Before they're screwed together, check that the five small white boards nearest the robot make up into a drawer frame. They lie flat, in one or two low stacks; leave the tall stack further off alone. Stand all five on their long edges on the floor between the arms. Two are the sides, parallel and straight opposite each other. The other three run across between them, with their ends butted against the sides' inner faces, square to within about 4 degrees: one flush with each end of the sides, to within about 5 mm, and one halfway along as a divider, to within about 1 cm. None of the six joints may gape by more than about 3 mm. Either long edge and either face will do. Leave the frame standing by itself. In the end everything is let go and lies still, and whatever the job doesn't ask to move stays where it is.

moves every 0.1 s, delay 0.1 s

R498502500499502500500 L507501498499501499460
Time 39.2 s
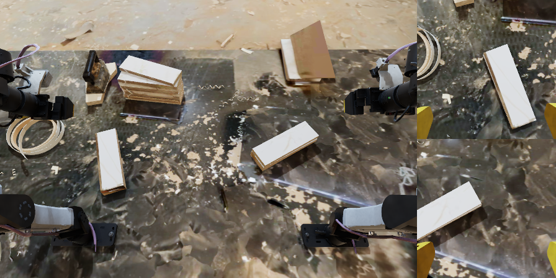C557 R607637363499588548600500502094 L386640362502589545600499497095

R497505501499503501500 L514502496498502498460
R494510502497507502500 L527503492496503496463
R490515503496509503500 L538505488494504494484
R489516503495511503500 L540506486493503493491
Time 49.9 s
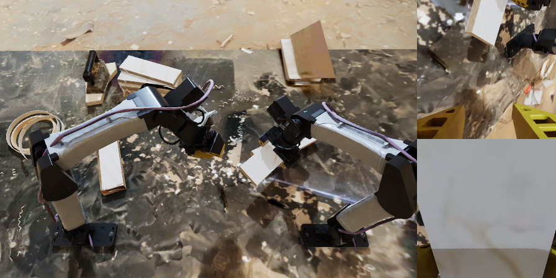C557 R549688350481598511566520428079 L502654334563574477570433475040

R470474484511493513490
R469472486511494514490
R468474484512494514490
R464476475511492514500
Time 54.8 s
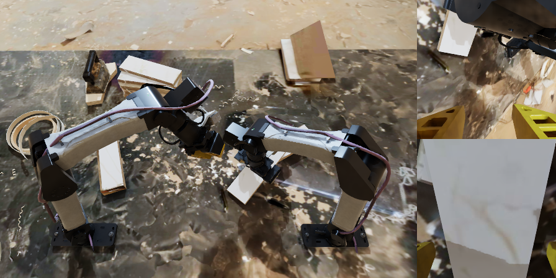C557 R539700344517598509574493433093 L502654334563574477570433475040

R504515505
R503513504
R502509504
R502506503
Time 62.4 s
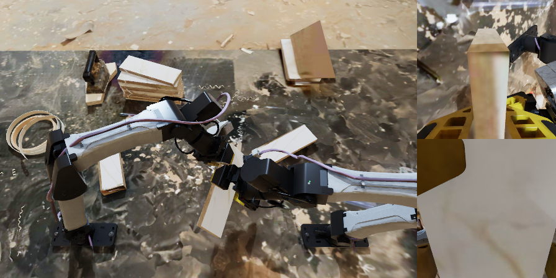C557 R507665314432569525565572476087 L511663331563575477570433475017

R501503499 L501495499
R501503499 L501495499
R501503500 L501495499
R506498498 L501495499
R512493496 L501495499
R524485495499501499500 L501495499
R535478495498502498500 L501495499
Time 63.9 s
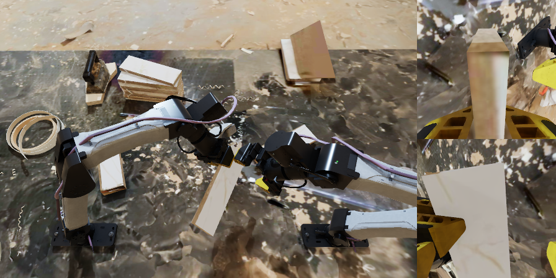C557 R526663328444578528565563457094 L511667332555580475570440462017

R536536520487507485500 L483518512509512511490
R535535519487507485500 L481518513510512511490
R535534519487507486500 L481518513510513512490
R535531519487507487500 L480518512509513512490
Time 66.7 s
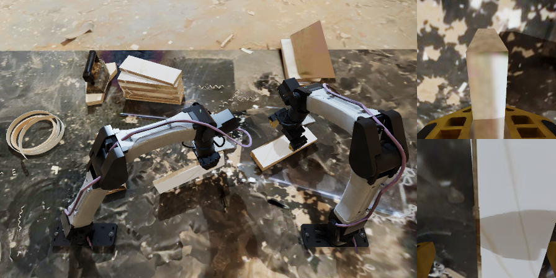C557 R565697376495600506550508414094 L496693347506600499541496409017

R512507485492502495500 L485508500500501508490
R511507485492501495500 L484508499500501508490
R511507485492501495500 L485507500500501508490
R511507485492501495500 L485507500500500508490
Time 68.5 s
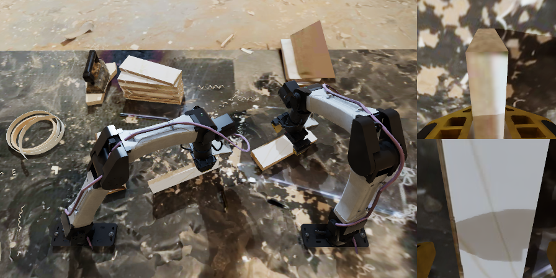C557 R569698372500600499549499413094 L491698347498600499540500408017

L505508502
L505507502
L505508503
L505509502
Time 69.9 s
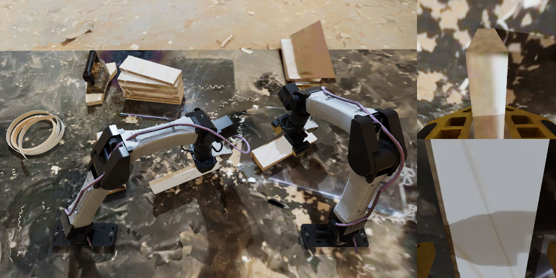C557 R569701371500600499547499412094 L492700347499600499540500408017

R498515502
R498515502
R498513502
R498511502
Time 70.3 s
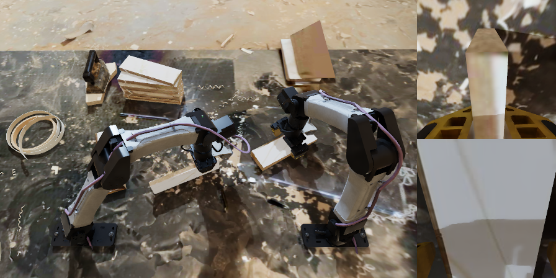C557 R569705371500600499546499411094 L492700347499600499540500408017

R498507502
R499505502
R499503500
R499503500
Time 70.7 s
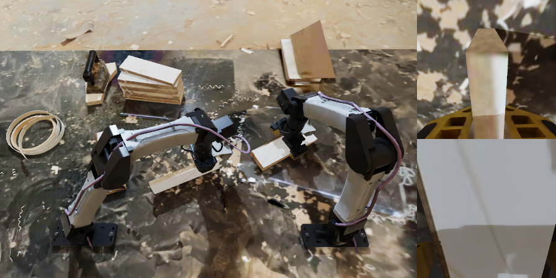C557 R569706372499600500546500411094 L492700347499600499540500408017

R499503499
R499503499
R499503499
hold
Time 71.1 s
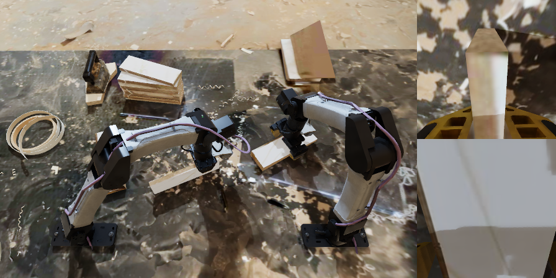C557 R569707372499600499546500411094 L492700347499600499540500408017

R499501499500500500472 L500500500500500499524
R499500500500500500472 L500500500500500499524
R499500500500500500485 L500500500500500499520
R499500500500500500487
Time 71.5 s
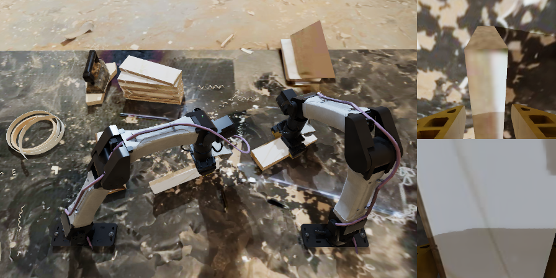C557 R569707372499600499546499411079 L492700347498600499540500408039

R499500500500500500487
R499500500500500500487
R499493500 L502494501
R499486500 L503487501
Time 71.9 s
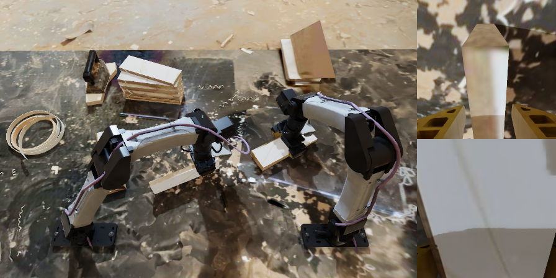C557 R569707372499600499546499411079 L491700347497600498539499408039

R494474495501499501490 L503475501
R489462491503497503490 L504462501500498497500
R480457485507494506490 L505461501498495495500
R472454481511492510490 L502468498496492494500
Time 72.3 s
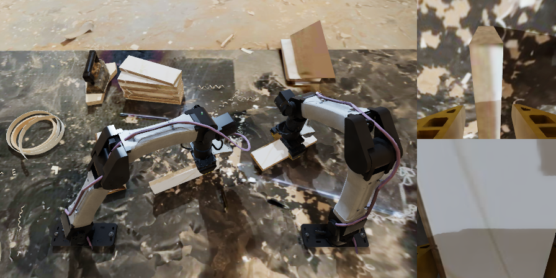C557 R566704368500600498549498413079 L493693347500600499540499408039

R471459478511492511490 L498478495493491495500
R469468475509491512490 L498481495492488493500
R468472477509491512490 L502479496492486490500
R467473478510491513490 L504477496492486488500
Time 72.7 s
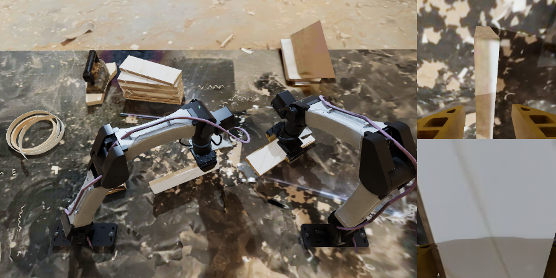C557 R558696359492600505557508418079 L492692346503600492547492412039

R464470478512491514490 L506474495492485487500
R463468479513491515490 L508473496492485486500
R464469480513491515490 L509474496492485486500
R463469480513491516490 L509472495492485485500
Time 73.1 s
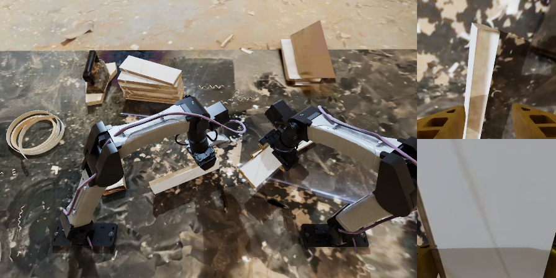C557 R550691351484598510564518425079 L492689345510598486556482419039

R463469480512491516490 L510470494492485485500
R463469481512491516490 L511469494492485485500
R462468481512491516490 L513465494492485485500
R461467481513491517490 L513464493492485485500
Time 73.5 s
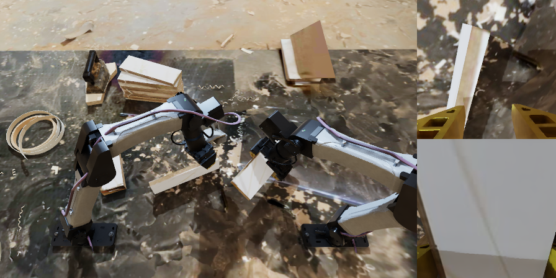C557 R541686341474595515570530435079 L493685343521596480564471429039

R462467481513491517490 L512463493492485486500
R461466482513492518490 L512460491492485486500
R461465483514492518490 L513457491491485485500
R461464484514493518490 L513457490491485485500
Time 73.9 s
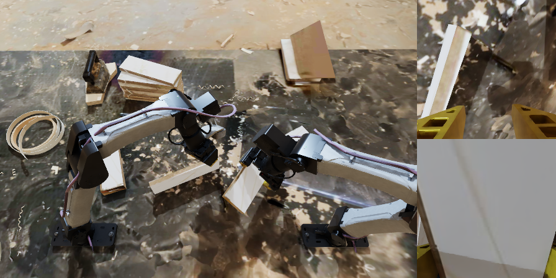C557 R531682331462591517574541446079 L496678341533592477569460440039

R461463484514493518490 L514455490491485485500
R460461485514493519490 L514454489491485486500
R461461486514493519490 L515454489491486486500
R470465494511496517490 L511463491494489488500
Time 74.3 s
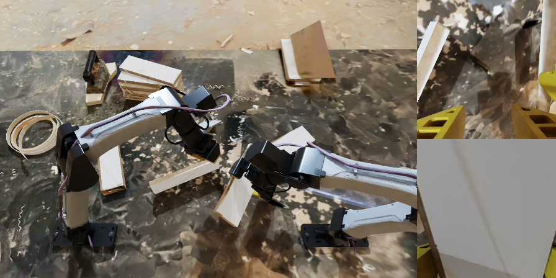C557 R520678321451585519575552459079 L499669338546585475573448456039

R473465496510497517490 L510465492494491489500
R475465498510497516490 L510467492495492490500
R473464495510496517490 L511467492495492489500
R474464495509496517490 L510467492497493489500
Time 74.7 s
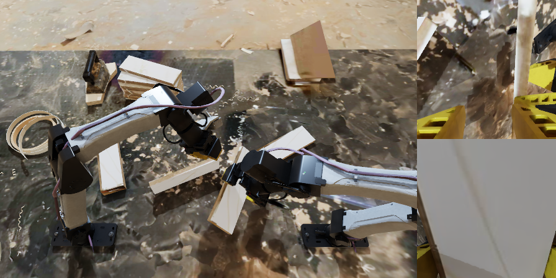C557 R516676318447582520575557465079 L500665337551582475574443465039

R476465498509498516490 L509467491498495489500
R479466500508499515490 L509469492498496490500
R482468502507499514490 L508475494499497492500
R483468503506499514490 L507477494499498492500
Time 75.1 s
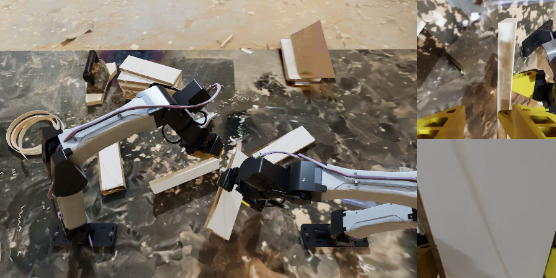C557 R513674314443579521574561470079 L501660336556579476574439471039

R482468503506499514490 L507476494499498492500
R481467501507499514490 L507474494499498491500
R480467500507498515490 L507473493499498491500
R481468502506499514490 L506474493500498491500
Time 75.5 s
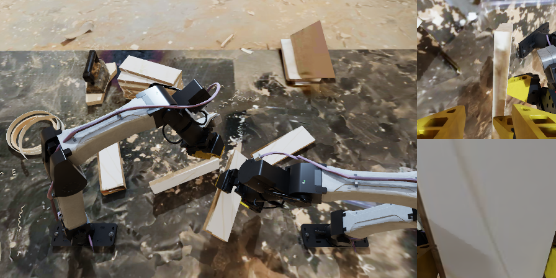C557 R511673313441578521573562472079 L502659336557578476574438474039

R483469504506500514490 L505476494500499492500
R485470505505500513490 L504479495501500493500
R486471505505500512490 L505480495501500493500
R487471505504500512490 L505481496501500493500
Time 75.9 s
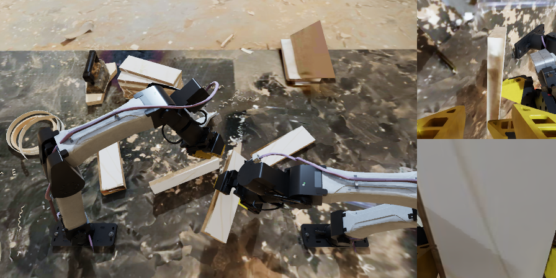C557 R510673312440577522572564474079 L502658335559577476574437476039

R487471505504500512490 L504481496501500493500
R488472505504500511490 L503483496501501494500
R489475504504500510490 L502488497501501496500
R492479504503500508490 L502495499
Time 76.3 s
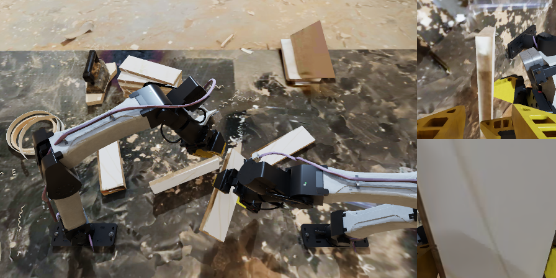C557 R509670313436574523569568474079 L503654334562575477570433475039

R494486502502500505490
R497494501
hold
R501503500
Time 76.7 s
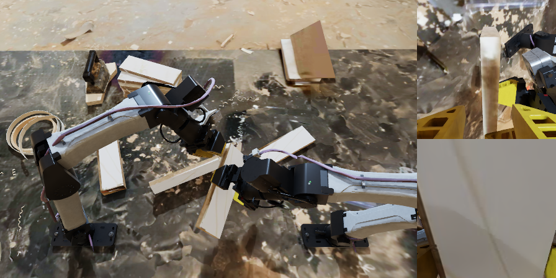C557 R507665314432569525564573476079 L503653334563574477570433475039

R501503500
R501503499
R501503499
R501503500 L501502501
R501503500 L500503500
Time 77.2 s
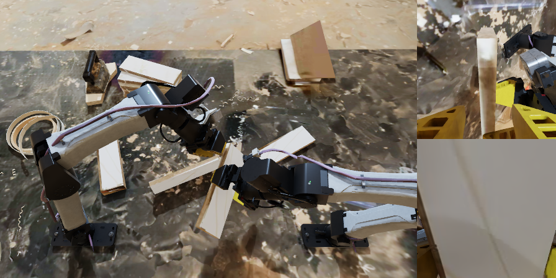C557 R507665314432569525564573476079 L503652334564574477569432475039

R501503500 L500504500
R501503500 L500504500
R501503499 L500504500
R501503500 L500504500
R501503500 L500504500
R501503500 L500503500
R501503500
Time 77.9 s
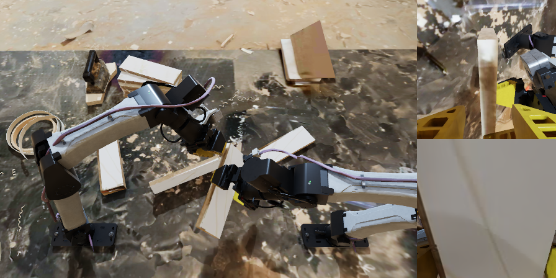C557 R507665314432569525564573476079 L504653334563574477569433475039

R501503499
R501503499
R501502500 L501503499
R501502500 L502505499
R500502500 L507510497
L511515496
L515521495
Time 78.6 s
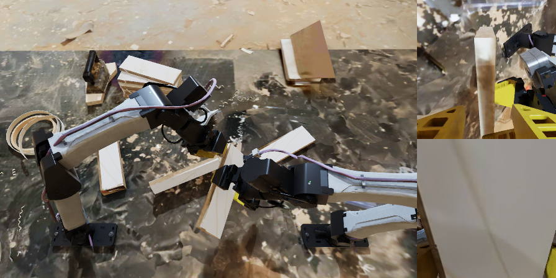C557 R507665314432569525565572476079 L505653333563574476569432474039

L517523495
L516520498
L514517499
L510511502501497499500
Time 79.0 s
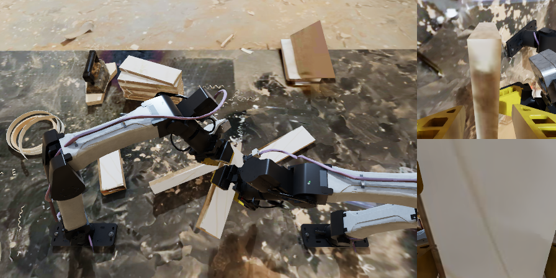C557 R507665314432569525565572476079 L509660330562574475569433474039

L507508502
L505505503
L503505503
L501505503
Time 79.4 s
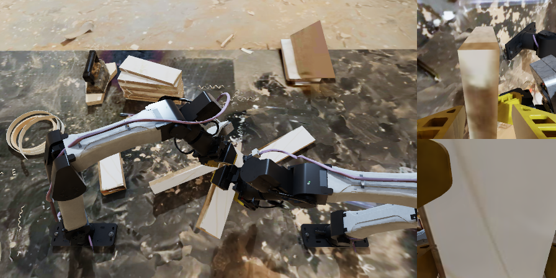C557 R507665314432569525565572476079 L512661330563573476569432474039

L500505503
L500505502
L500505502
L500505502500499501461
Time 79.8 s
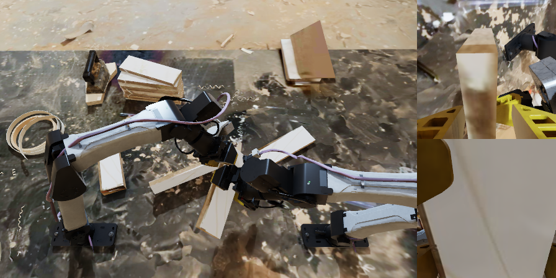C557 R507665314432569525565572476079 L512661330564573476569432474039

L500503502500499501461
L500501501500500500482
L500500501500500500484
L500500501500500500484
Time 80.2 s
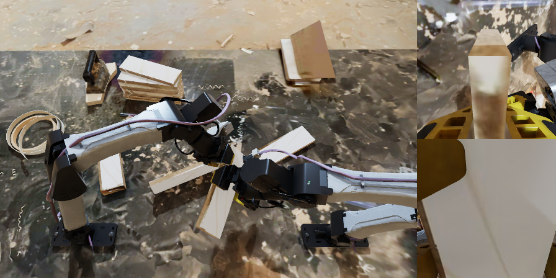C557 R507666314432569525565572476079 L511662330563574477570433475017

L500500501500500500484
R500500499500499500516
R500500499500499500516
R500500499500499500512
R502502499 L500495499
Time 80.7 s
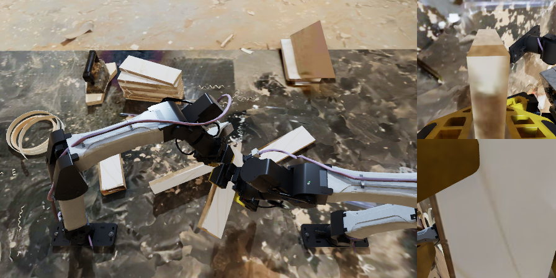C557 R506665314432569525565573476093 L512664331562575477571434475017

L500494499
L500494499
R507496497 L500494499
R512490495 L500494499
R525484495499501498500 L500494499
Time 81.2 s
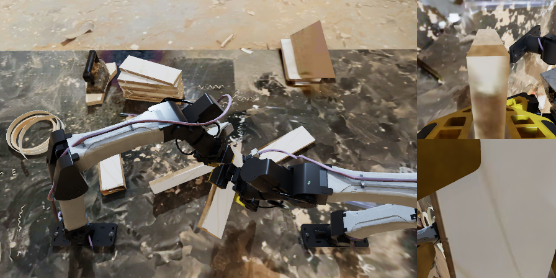C557 R507665313432569524565573476094 L512664331562575477571434475017

R535479497498503497500 L500494499
R540490507496506494500 L496497497500499500490
R541506517493509490500 L492500496500497502490
R537520520492509488500 L490501496500496502490
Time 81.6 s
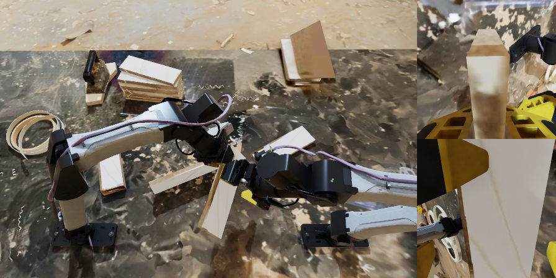C557 R514658314431568525563574475094 L511664331562575477571434475017

R534528520490509486500 L482504493500493505490
R533529519489508487500 L477504491501491507490
R535532523489509486500 L473505490501489508490
R535536523489508485500 L471507489501487509490
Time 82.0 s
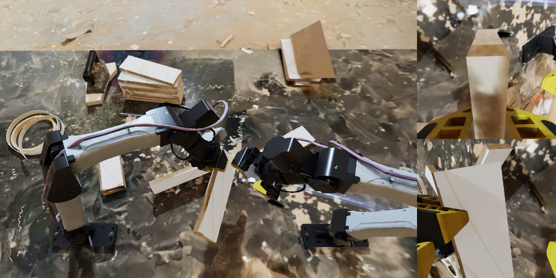C557 R523662323440575528564566462094 L506669329557580479577440480017

R535539521488508484500 L469511490501486511490
R535540520487507485500 L469513491501485512490
R536539519487507485500 L469514492501485512490
R536538519487507485500 L467516492501484513490
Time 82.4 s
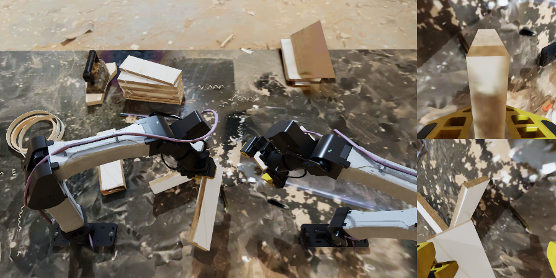C557 R532669334451583528565556449094 L497673325549586485585449489017

R535538518487507485500 L465517491501484514490
R535536518486507486500 L464517491501484514490
R534533518487508487500 L463517491501484514490
R533530519487508487500 L462517491501484515490
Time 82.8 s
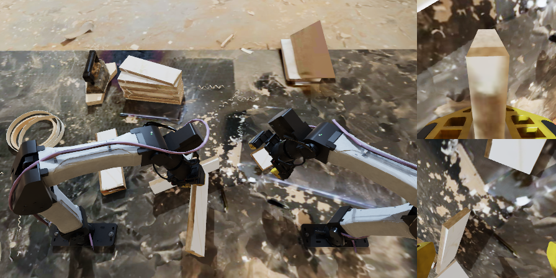C557 R541679344464590523565542437094 L488679322539591491592460500017

R532527520488508488500 L462518491501484515490
R531525521488508488500 L461518490501484515490
R532526520488508488500 L460519490501484516490
R532526519488508488500 L459519490501484516490
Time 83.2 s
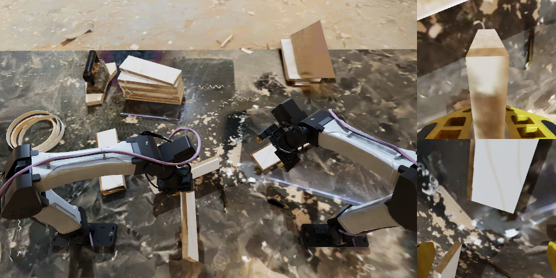C557 R549687354475595518561530426094 L478685318528596495595473512017

R533526519487509488500 L460519490501484516490
R534525518487509487500 L459519490501484516490
R527519510490507489500 L468513493501487513490
R526517505490506489500 L471510495501489511490
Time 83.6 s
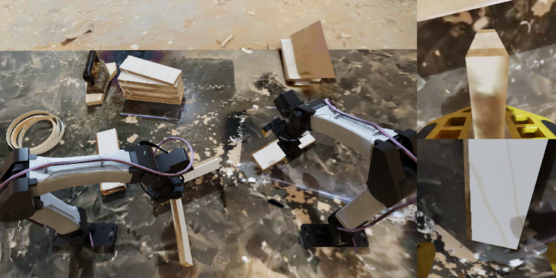C557 R556694364483598512555519419094 L469690315516599497596485525017

R525516503490505489500 L474508496501491510490
R525516505490506490500 L474509495501492510490
R525516503490505490500 L475508494501493510490
R522514498491504490500 L476507495501494509490
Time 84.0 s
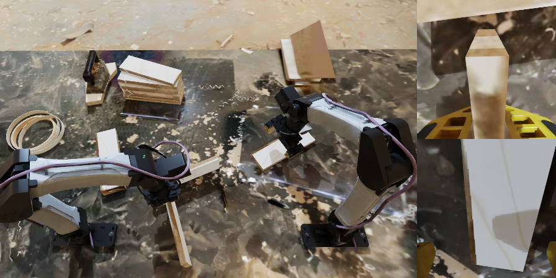C557 R561698370489599508551513415094 L465693313510599498594491533017

R519511496491504491500 L478506495501495509490
R516509493492503492500 L480504497501496507490
R516509492492503493500 L481503497501496507490
R517509492492503493500 L481504496501497507490
